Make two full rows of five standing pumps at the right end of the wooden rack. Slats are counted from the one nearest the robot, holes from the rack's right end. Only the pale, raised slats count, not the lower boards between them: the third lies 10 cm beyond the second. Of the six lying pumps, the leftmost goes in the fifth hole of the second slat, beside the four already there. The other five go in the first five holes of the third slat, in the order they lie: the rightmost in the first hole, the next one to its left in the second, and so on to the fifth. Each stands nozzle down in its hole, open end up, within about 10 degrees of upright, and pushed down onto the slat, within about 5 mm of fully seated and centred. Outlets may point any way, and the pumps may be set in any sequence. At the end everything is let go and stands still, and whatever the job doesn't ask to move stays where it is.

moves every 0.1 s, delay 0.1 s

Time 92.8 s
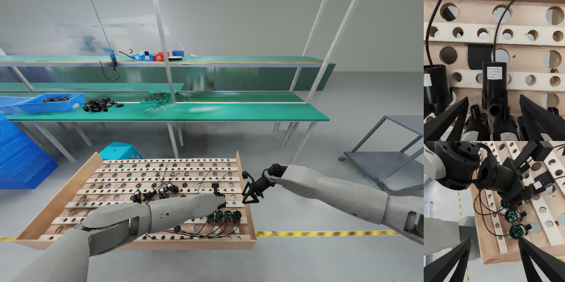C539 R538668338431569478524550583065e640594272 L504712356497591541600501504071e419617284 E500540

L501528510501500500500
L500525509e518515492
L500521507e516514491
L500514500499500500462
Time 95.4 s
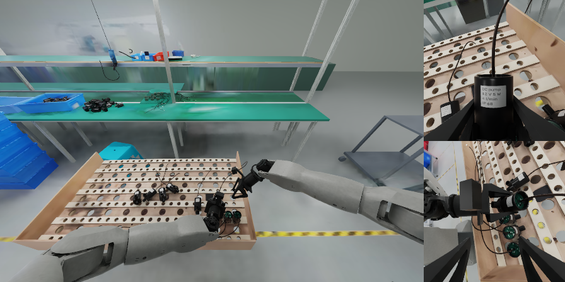C539 R524667345431569477523550583065e630596282 L507691353519544588594517471045e404622267 E500540

R480497509 L500488484515510501490
R483497508 L499485490514509500490e489505479
R487498506 L499478499513506499490e492507477
R490499505 L498480500511504499490
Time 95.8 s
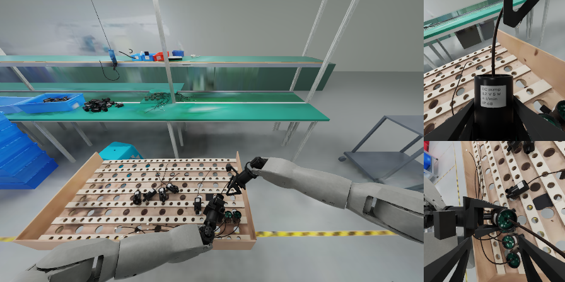C539 R518667348431569477522550583065e625596285 L508687348529529591590524463045e400624261 E500540

R495500503e495493508 L500494493505504500490
R497499502e497492507 L500494496503503500490
R498498502 L500488501505502499490e498505487
R497498503 L501485502506502499490e498506485
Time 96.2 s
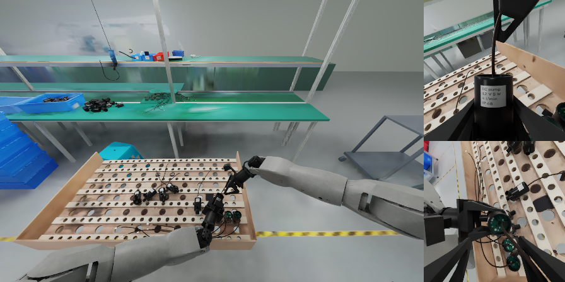C539 R516666349432569477523551583065e623595287 L508684347534521592588527461045e398625257 E500540

R497500501 L499489500504502499490
R496500501 L501498492502503500490
R497500501 L499492497504503499490
R498499501 L499491501504501499490e499504489
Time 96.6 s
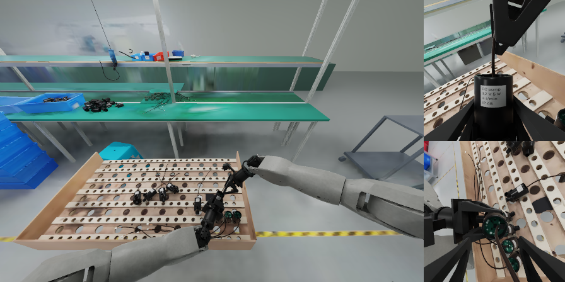C539 R514666350432569477523551583065e622596288 L508681346537516591587529460045e398626254 E500540

L499493502e501505489
L499496501
L503503494
L502499498
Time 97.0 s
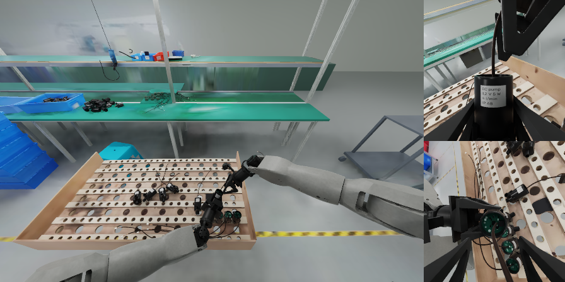C539 R514666350431569477523551583065e622595288 L507678348537513592587530461045e397627252 E500540

L501497500
L501497500
L501496501
L501497501
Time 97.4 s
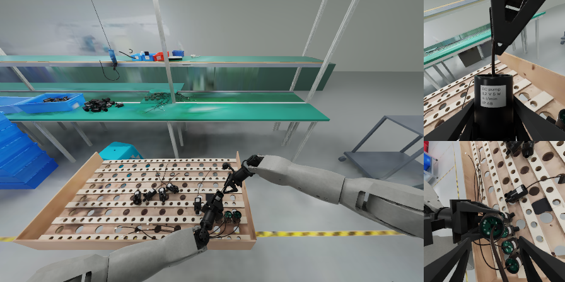C539 R514666351431569477523551583065e622595288 L507680347537514592587530460045e397628251 E500540

L500497501
L500498501
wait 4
R495505496
R491509493499500500500
R485515488
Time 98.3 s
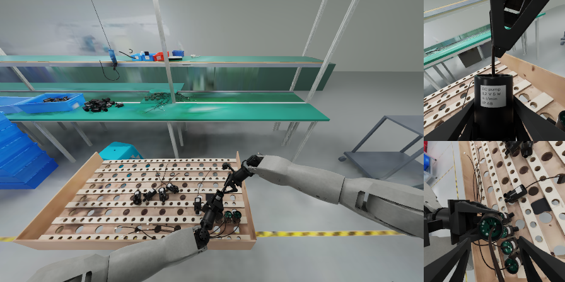C539 R513667350432569477524550583065e621596288 L507679347538514592587530460045e398628251 E500540

R482520485498500500500
R483519487 Le502505490
R485515490 Le502506488
R491507496499500501469 L500501498
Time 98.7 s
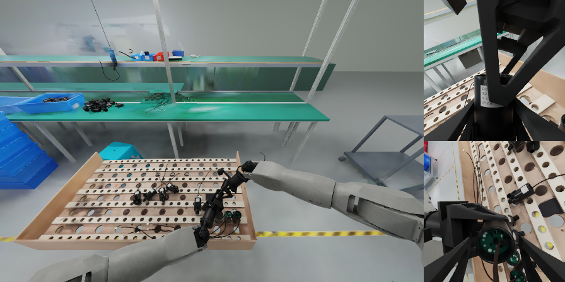C539 R507674346432569476524552582065e618600288 L507677349537512592587530461045e398628251 E500540

R497501499499500501469 L502507492
R500499501500500500482 L500501498
R500498500500500500491 L499498502
R500497501500500501491 L499498501
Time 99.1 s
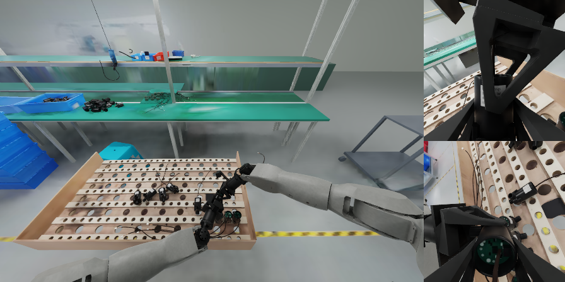C539 R506676345432569476524552582044e616601288 L507679347538513592587530460045e398629249 E500540

R500497501500500501491 L499498501
R500497501 L499498501500500500527
R500498500 L499498500500500500527
R499498500 L496498490500500500519
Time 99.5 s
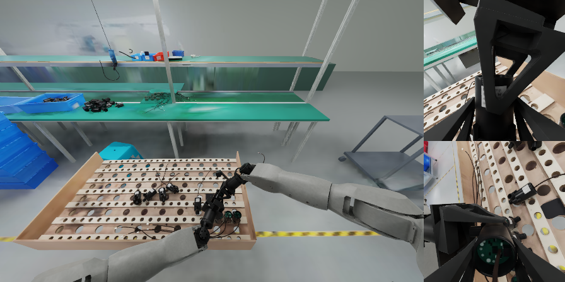C539 R506676346432569476524552582044e616601288 L507678348538513592587530460068e397629248 E500540

R499498499 L493498480
R506500503504498498490 L487497471e485499472
R512502507507496495490 L483500466e483498466
R521503512510493491490 L480507464494498500500
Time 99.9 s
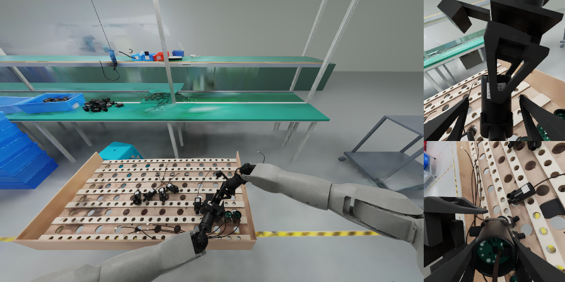C539 R507677346434571477524549584044e617601289 L505675342538511592587529461070e394628244 E500540

R524502515512491490490 L478513465491496499500
R525500518514490490490 L476518481488493497500
R525500518515490490490e506491501 L477522493485491496500e498503477
R526502517514490490490e506496498 L478522501484490495500e503506478
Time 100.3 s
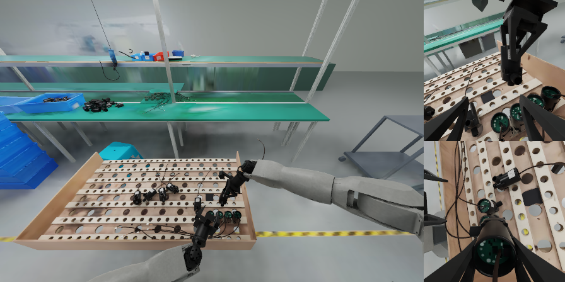C539 R517680352448583483518531594044e618595291 L497680331532523592590521463070e389627234 E500540

R525506514513491491490 L479523500483489494500
R526510510513491490490 L483529492482491495487
R527508513514491489490 L483527493483491495487
R521513514512493492490e502507494 L481522499484490495493e505505487
